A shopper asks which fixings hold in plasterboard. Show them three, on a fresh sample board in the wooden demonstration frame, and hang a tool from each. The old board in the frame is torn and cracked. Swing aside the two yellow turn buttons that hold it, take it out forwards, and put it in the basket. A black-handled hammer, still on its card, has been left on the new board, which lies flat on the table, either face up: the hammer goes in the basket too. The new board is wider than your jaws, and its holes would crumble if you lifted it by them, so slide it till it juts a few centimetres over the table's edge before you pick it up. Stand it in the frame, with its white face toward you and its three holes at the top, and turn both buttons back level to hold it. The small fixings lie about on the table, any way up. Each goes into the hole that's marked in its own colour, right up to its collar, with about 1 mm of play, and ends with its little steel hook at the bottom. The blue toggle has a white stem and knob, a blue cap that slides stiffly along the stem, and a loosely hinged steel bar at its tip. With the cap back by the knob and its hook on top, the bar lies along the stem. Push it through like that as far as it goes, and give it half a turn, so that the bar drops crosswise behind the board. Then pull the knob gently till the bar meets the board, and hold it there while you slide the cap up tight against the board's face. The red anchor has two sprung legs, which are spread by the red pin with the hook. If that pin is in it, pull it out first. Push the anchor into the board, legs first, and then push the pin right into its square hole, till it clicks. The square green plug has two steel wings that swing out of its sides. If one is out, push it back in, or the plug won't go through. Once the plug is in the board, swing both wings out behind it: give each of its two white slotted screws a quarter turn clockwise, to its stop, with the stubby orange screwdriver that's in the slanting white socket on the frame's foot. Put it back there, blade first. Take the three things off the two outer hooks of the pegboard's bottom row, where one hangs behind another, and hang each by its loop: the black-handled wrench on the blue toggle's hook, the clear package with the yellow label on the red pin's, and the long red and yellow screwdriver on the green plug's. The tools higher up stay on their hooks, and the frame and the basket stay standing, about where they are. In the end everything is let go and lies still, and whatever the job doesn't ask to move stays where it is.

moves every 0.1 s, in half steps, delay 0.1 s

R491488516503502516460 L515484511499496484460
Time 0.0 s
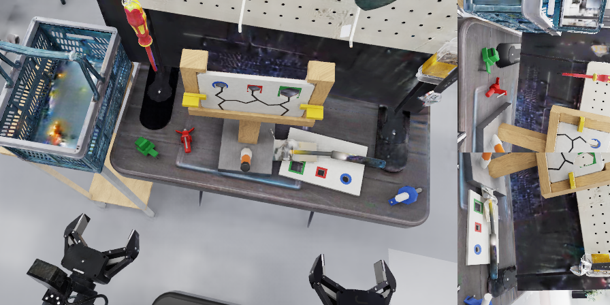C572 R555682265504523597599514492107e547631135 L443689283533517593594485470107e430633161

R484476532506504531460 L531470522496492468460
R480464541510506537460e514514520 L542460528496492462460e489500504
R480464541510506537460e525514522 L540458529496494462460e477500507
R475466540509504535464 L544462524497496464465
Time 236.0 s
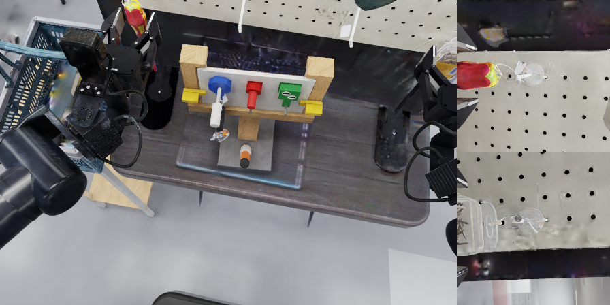C572 R593634339519502598598505481082e606615205 L461631355519506598598497481051e397620234

R500500500498500500467 L500500500498500500466
R500502500498500500467 L500500500498500500466
R500498500500500500476 L500496500502500500477
R502498500502500498488 L498496500502498500488
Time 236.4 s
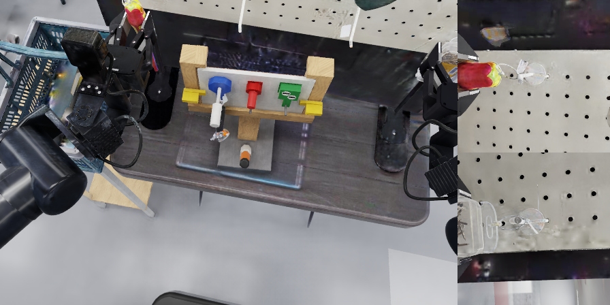C572 R593634339519503598598506481061e606615205 L462631355520506598598497481030e397620234

R502498500502500498488 L498498498500498498488
R500500498500500500488 L500498498500500498488
hold
hold
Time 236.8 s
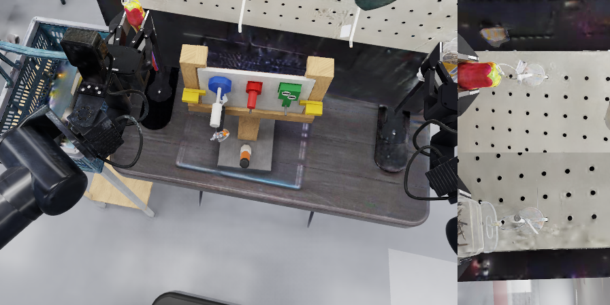C572 R594634339520502598598505480061e606615205 L462631355519506598598497481030e398620234

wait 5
R500492498 L504492499
R499484496 L506484501
R496486480 L502480487
R496490468 L497478474
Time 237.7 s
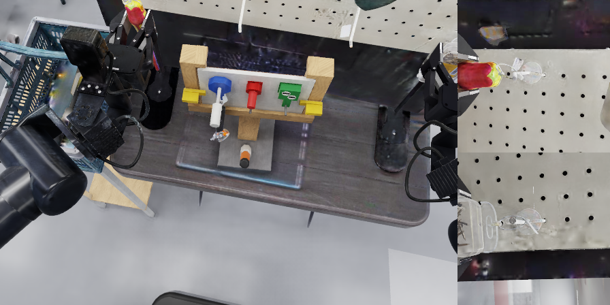C572 R593633338520503598598505480061e607614204 L462629354519506598598496481030e397619233

R492498461 L493486455
R490496461 L490488443
R490492463 L491510436500502502490
R491490467 L497534435
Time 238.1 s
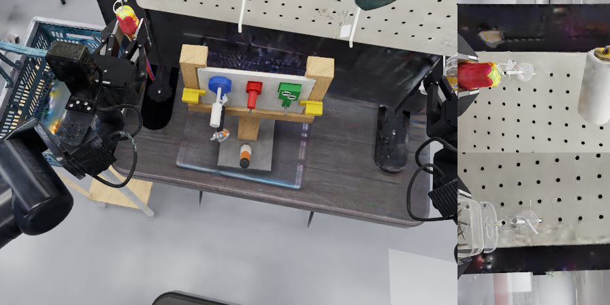C572 R592631330520502598598505480061e611612198 L461626345519505598598496481030e391616229

R492492473 L499542447498502502490
R490494469 L505548452500504502490
R488496462 L505556452502504502490
R485498456 L506568448500504502490
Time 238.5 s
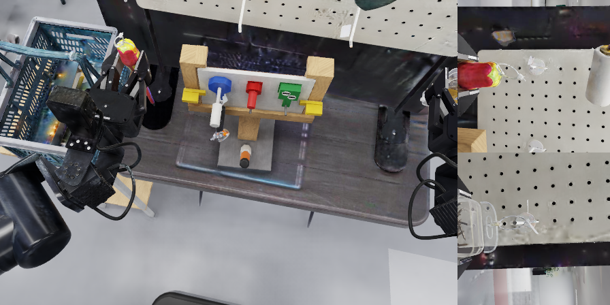C572 R591630324520502598598505480061e613611194 L461632334521503598598498479030e388616223

R488500472 L503548467
R468508482 L505546466498504502490
R447514480500498498490 L506548460
R430520477 L506566450498504502490e512526459
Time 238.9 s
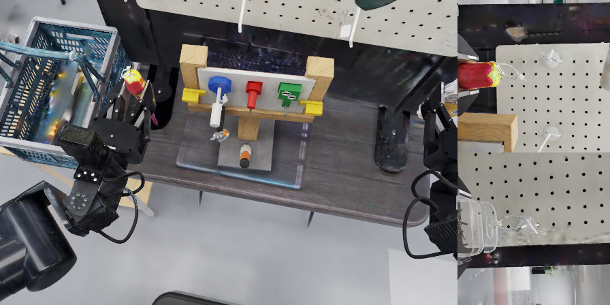C572 R586630318520502598598505480061e615610191 L462641326524502597597499476030e388618218

R456514486 L503544467e510520469
R455514491 L501546467498500500490
R444516487500498500490 L504548460502502502490
R427522482498494500490 L508566449500504502490
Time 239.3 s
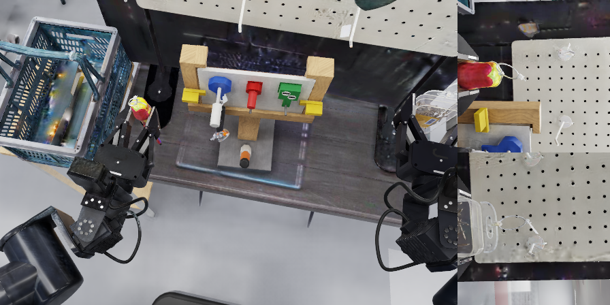C572 R576633315519502598598504481061e612613191 L463650319526500596596501474030e389622212

R455516489 L503544467
R453516491 L502522487
R440518488 L502504498
R425526484498496500490
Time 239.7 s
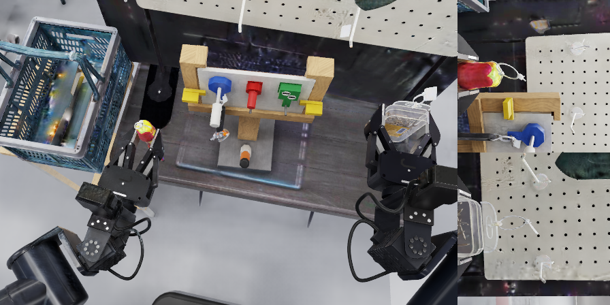C572 R566637312518503598598504482061e608618193 L464656313528501596596501472030e391624209

R428526488
R429526492498496500490
R429530494
R433530499e451536508
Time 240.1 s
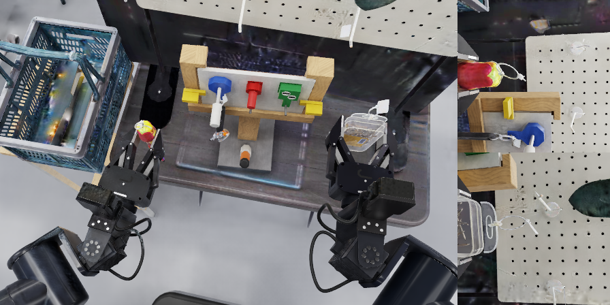C572 R551642310516504599599503484061e601624195 L464657313528501596596501472030e391624209

R433534501498498500490e447536509
R436534505498498500490
R436536509498498498490
R435538511
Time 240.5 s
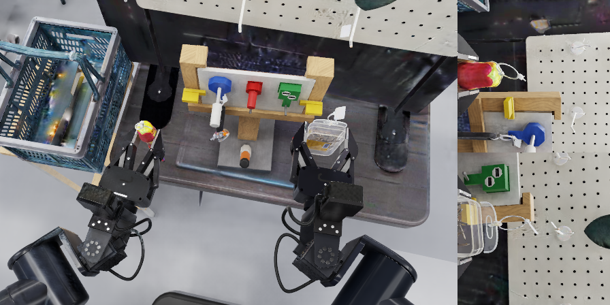C572 R538648311515505599599503485061e591630198 L464657313528501596596501472030e391624209

R437536513500496498490
R438534515
R438536517
R440532516498498500490
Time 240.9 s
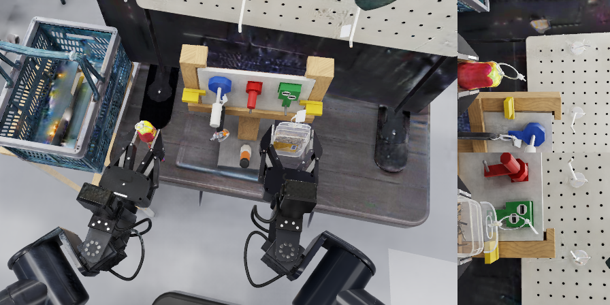C572 R526656313513506599599502487061e580634202 L464657313528501596596501472030e391624209

R461520510
R469512508
R469514508
R467514507500496500490
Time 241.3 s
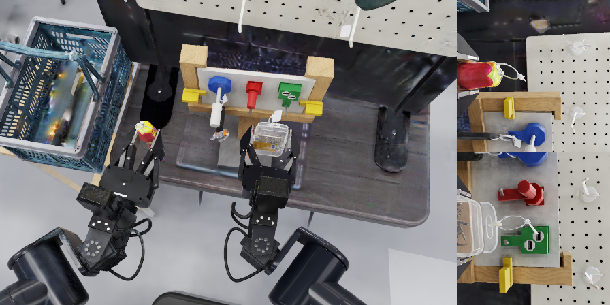C572 R518661315513507599599502487061e572636205 L464657313528501596596501472030e391624209

R475512507
R479508506
R481504506
R483504506
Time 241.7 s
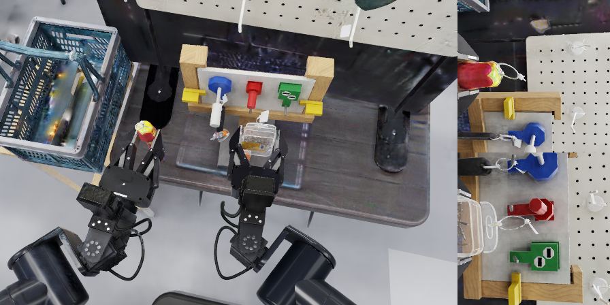C572 R514664316512507599599502488061e567636206 L464657313528501596596501472030e391624209

R483504506e491494518
R482504504e493492518
R483502506
R488502502
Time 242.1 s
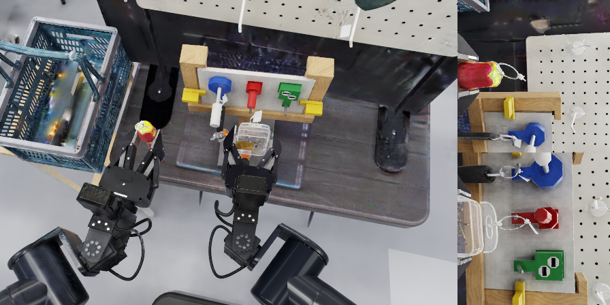C572 R511665317512507599599502488061e565636208 L464657313528501596596501472030e391624209

R494498501
R496496501
R496496501
R496496501
R496496501
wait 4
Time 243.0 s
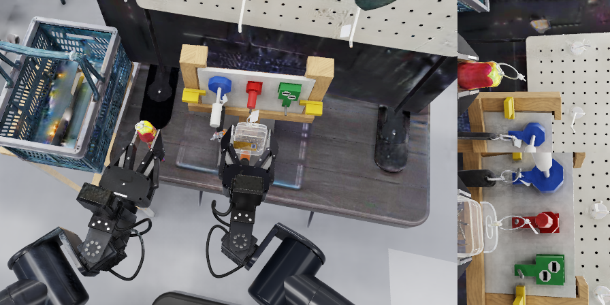C572 R510665317511507599599502488061e564636209 L464657313528501596596501472030e391624209

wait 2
R500504512
R498506523500498498490
R504506528
R507504525
R507502515
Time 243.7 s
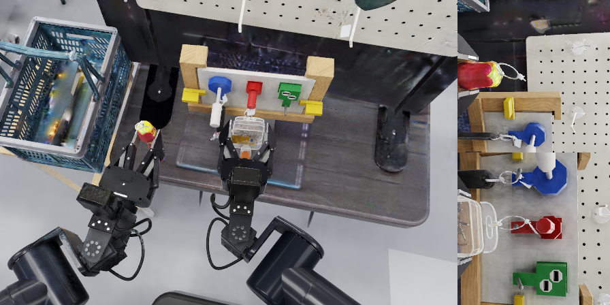C572 R509666321510507599599501490061e562635211 L464657313528501596596501472030e391624209

R507504513
R505506515
R505506515e496490519
R506510511e497490517
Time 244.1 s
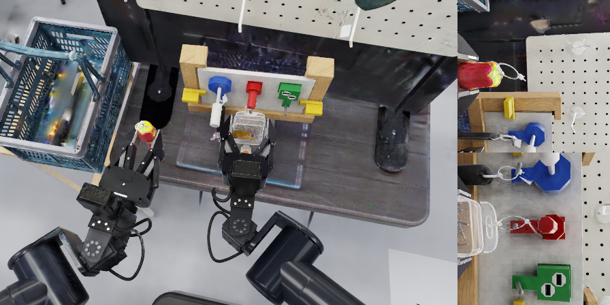C572 R510667323510507599599501489061e561634212 L464657313528501596596501472030e391624209

R503512505
R502514502
R502508500
R502506500
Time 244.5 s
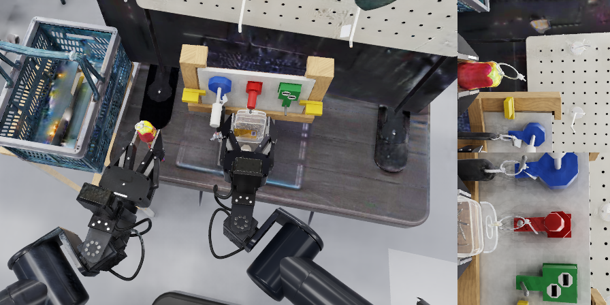C572 R510668325511506599599501489061e560633214 L464657313528501596596501472030e391624209

R502504500
R502504498
R502504498
R502504500
R502504500
R502504498
R502504498
R502504500
R502504500
R502504500
R502504498
R500502500
R500498502
R500498502500500500514
R500498502502500500510
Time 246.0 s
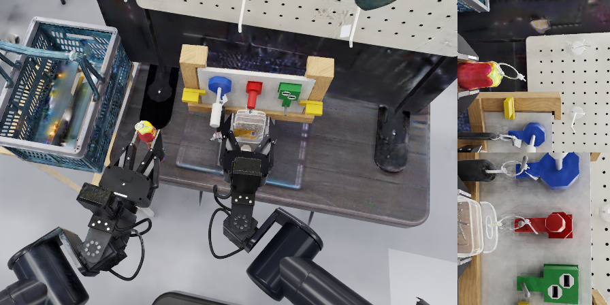C572 R510668325510507599599501490062e560633215 L464657313528501596596501472030e391624209

R502500502500500500507
hold
hold
R504504499
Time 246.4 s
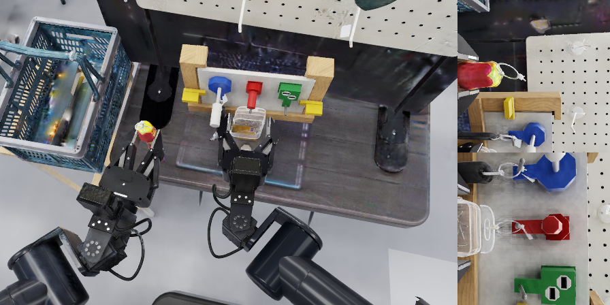C572 R510668325510506599599501490070e560633214 L464657313528501596596501472030e391624209

R503502475 L518492480498496500490
R500500449 L539484460498494500490
R493504436 L555478448497496496490
R508510439 L562488463496494499490
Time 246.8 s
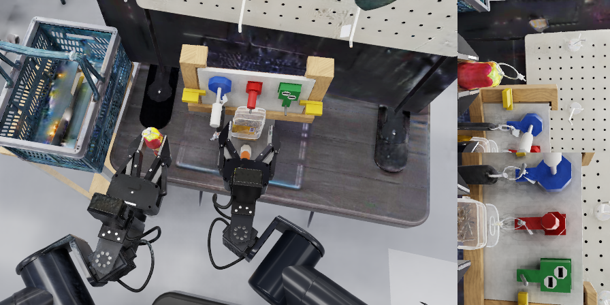C572 R510667319511506599599501489070e564634212 L469655308524502597597502476030e392625208

R527516441 L571494479498494498490
R537520441 L575490487497492496490
R519512463 L546490495
R526514468 L549492498499496496490e544530495
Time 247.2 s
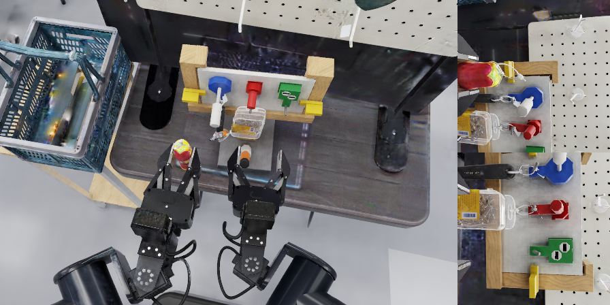C572 R515669308510506599599501490070e572636205 L481655304519505598598502481030e401632207

R541516459 L560500502500492500490e564538495
R553528448 L576500501498492498490
R528516468 L547498501
R531516469 L547496503500496498490
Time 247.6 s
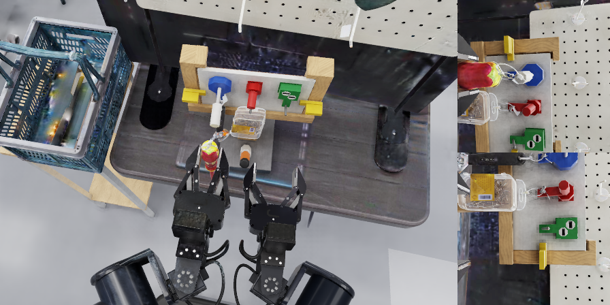C572 R521672301510506599599501490070e578636200 L491655303514506599599502486030e410638206

R541516459 L558504507498492500490
R555528448 L576502505498492498490
R530518467 L548498505
R530518467 L547500509498496498490
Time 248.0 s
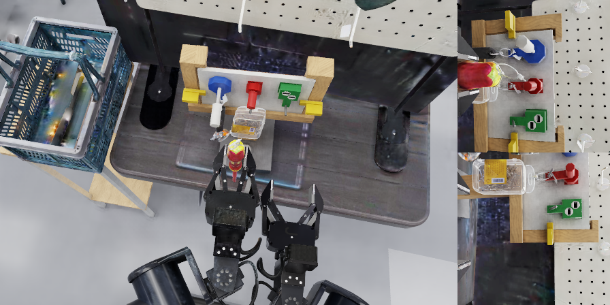C572 R530675293510506599599501490070e585635194 L503656304509508599600502491030e424642208

R541518459 L557508517498494500490
R553528448 L575506517498494498490
R528516468 L546502513
R528516468 L539506523500496500490
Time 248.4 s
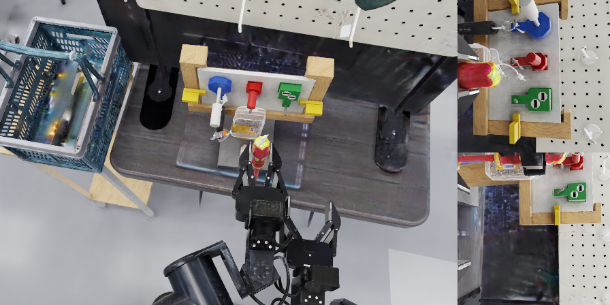C572 R538678286511506599599501489070e590633189 L514658306505510599600502495030e436644211

R541516459 L542520538e551492551
R549526451 L551516543500496500490e555488560
R530518467 L535504534
R523514475 L517494515
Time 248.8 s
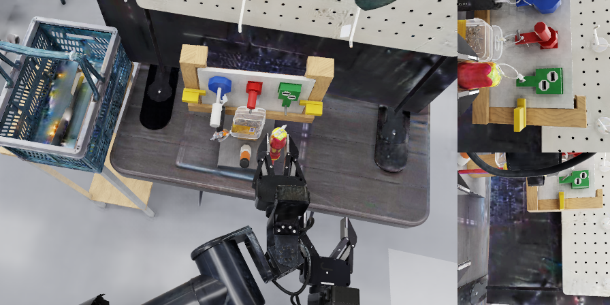C572 R545681279511506599599501489070e594632184 L522662312502511599600502498030e445643218

R525512474 L503496504
R527516474 Le489492529
R520514478 Le487490535
R515510483 L501492506
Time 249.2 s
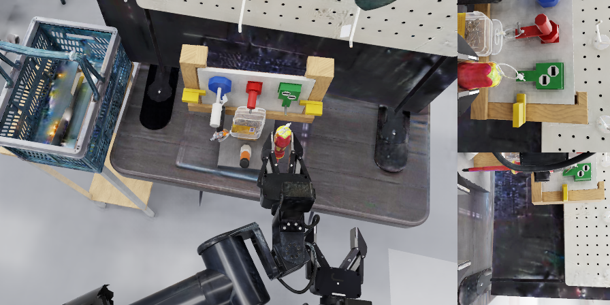C572 R550683275511506599599501489070e595631182 L523663313501512599600502498030e446642221

R513508485 L501496504
R511508485
R511508485 Le493492524
R512508487 Le491490528
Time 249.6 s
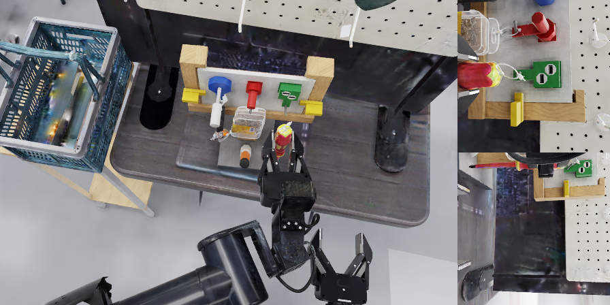C572 R552684272511506599599501489070e597630180 L523662313502511599600502498030e445642224

R512508487 L501494506
R508506490 L501496504
R503506493
R501504496
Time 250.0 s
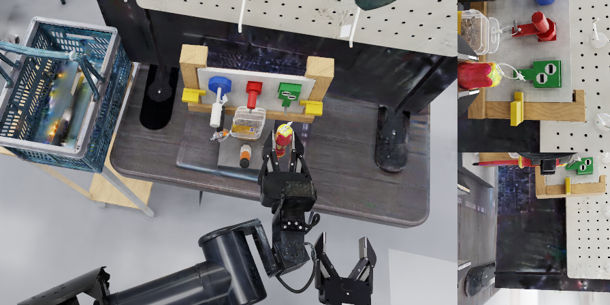C572 R554685271511506599599501489070e597630179 L523662313502510599600502498030e444640227

R502504498
R500502498
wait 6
L500502512
L503502524500500498490
L504500528
L505498525
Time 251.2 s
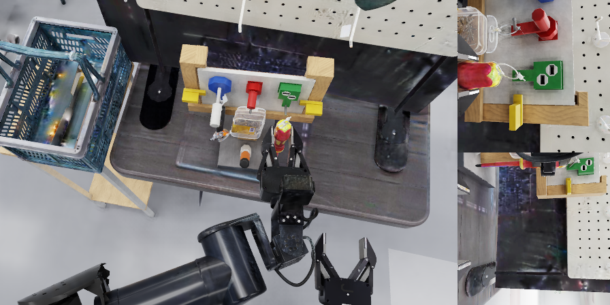C572 R554685271510507599599501490070e597630179 L523663316502510599600502498030e445640228

L503500524e508488527
L504500522e506488529
L503496516
L502500510
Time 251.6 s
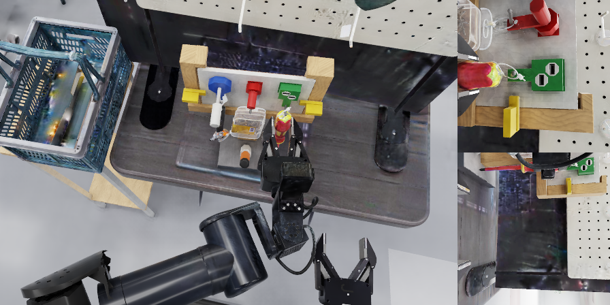C572 R554685271510507599599501490070e597630179 L524663321502511599600501498030e447638232

L502504510
L504504509
L500506508e501492516
L497510505e499492516
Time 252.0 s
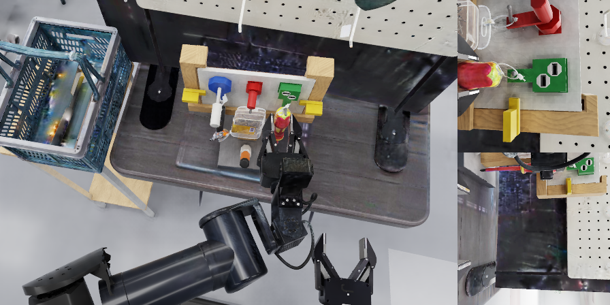C572 R554685271510507599599501490070e597630179 L524664322502510599600502498030e447638233

L495506505
L495506505
L495506505
L495506505
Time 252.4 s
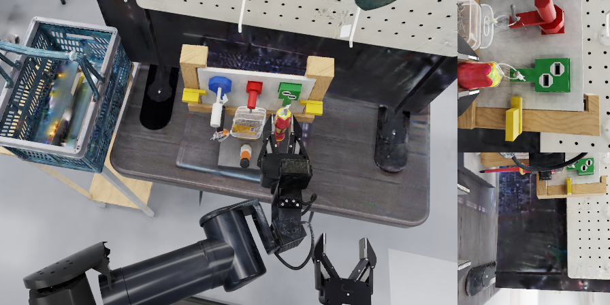C572 R554685271510507599599501490070e597630179 L524665322503510599600501497030e447637235

L495504505
L495504505
L495504505
L495504505
L495504505
L495504505
L495504505
L495504505
L495504505
L495504505
L496502503
L498502502
L498502502500500500514
L498502502500500500510
L498500502500500500507
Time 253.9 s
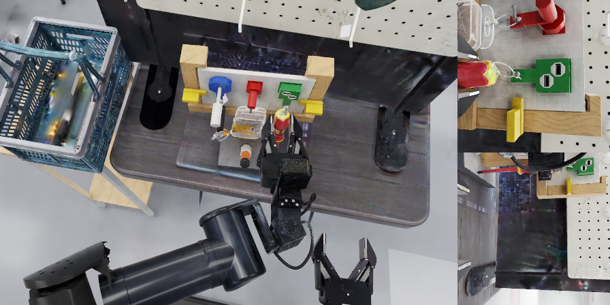C572 R554685271510507599599501490070e597630179 L524665323503510599600501497036e447637235

hold
hold
hold
L501498473
L499496445
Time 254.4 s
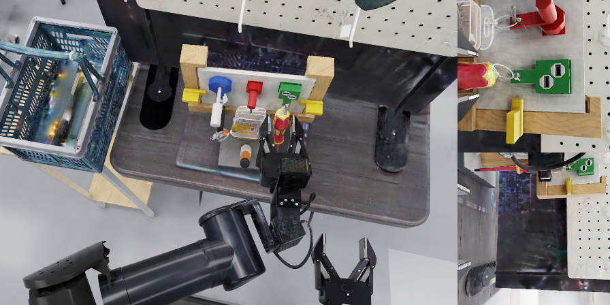C572 R554685271510507599599501490070e597630179 L523664322502509600600501498039e446637234

L492502428
L481504428
L463510440
L456514456
